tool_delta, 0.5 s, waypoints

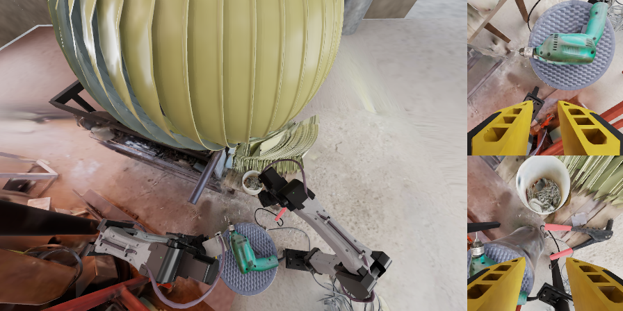R 120 686 173, -10 97 23, 91 0 41, 49. L -123 672 -31, 29 95 13, 42 -1 -91, 30. Camera 887, -5 87 49, 100 6 0

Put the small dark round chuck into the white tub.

R490501496500501503501 L500500500500500500501
